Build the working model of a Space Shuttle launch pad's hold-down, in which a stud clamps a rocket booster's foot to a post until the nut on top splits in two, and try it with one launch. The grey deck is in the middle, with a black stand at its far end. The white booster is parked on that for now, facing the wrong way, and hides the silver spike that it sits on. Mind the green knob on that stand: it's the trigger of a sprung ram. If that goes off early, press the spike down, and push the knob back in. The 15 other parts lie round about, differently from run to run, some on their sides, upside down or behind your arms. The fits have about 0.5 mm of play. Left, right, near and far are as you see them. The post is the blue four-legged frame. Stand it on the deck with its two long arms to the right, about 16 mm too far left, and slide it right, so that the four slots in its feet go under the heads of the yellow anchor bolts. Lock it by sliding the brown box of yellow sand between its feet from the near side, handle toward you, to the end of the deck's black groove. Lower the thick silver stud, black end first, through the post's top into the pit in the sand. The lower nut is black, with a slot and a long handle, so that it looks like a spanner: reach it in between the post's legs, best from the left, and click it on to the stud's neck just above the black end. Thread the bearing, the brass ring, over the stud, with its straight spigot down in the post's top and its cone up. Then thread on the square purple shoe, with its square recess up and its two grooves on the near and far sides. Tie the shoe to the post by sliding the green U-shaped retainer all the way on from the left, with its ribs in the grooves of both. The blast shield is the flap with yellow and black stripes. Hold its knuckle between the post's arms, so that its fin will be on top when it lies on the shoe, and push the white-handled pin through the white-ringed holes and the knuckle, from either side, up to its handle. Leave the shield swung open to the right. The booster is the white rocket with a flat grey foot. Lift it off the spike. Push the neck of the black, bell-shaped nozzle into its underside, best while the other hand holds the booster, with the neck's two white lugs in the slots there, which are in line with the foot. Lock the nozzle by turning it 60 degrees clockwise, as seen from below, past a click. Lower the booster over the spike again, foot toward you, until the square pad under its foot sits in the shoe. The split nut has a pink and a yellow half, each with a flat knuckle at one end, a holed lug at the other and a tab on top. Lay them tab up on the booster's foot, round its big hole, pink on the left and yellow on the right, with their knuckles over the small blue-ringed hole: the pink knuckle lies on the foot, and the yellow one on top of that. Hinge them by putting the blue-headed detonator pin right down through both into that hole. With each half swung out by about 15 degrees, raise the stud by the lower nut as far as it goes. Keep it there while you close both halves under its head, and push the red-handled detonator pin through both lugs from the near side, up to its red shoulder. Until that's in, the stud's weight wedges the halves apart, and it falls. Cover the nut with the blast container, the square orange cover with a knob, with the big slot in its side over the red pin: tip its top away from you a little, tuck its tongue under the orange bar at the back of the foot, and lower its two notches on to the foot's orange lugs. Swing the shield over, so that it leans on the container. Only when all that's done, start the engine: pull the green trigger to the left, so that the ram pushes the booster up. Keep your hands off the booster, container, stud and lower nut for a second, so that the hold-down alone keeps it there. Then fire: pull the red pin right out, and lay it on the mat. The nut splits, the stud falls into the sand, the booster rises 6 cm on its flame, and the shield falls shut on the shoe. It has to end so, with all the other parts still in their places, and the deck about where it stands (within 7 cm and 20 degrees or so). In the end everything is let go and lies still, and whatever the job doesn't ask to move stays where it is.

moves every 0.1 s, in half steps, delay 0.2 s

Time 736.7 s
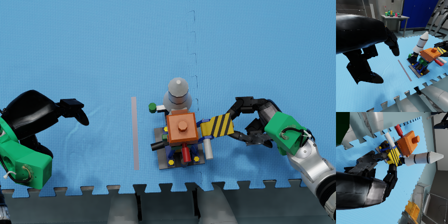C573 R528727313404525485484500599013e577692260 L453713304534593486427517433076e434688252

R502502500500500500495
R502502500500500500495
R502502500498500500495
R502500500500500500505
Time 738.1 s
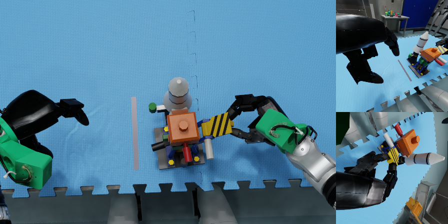C573 R528724313409539487486502599010e580686261 L453713304534593486427517433076e434688252

R474470498506500474500
R470472498508498477500
R466474495506498476500
R466478495508498479500
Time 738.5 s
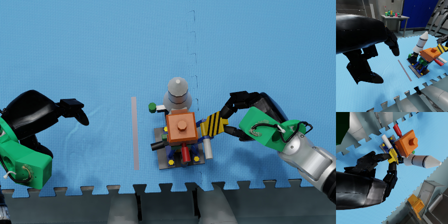C573 R526721313417555488488502599010e581680262 L453713304534593486427517433076e434688252

R468482496505498482500
R470486494503496486500
R470490494503496488500
R470490494503496488500
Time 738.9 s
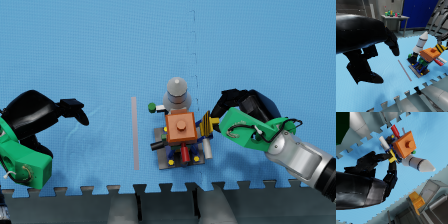C573 R522718313428569491488501599010e579677266 L453713304534593486427517433076e434688252

R470492494503496488500
R476494494501498490500
R482496495
R486496497
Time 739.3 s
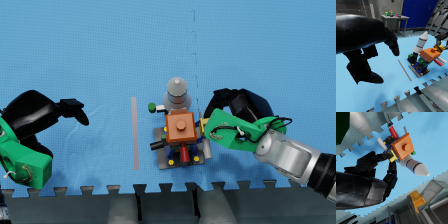C573 R519717312435575492488500599010e576676269 L453713304534593486427517433076e434688252

R488496497
R488496497
R490496497
R490496497
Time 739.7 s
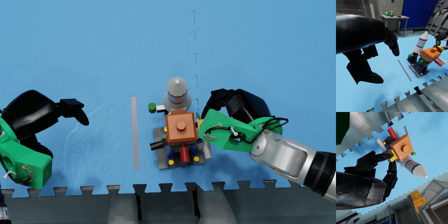C573 R518717312436577492488500599010e575676270 L453713304534593486427517433076e434688252

R490494497
R490496497
R490496497
R490496497
R490496497
R490496497
R490496497
R492496497
R494496498
R494496500
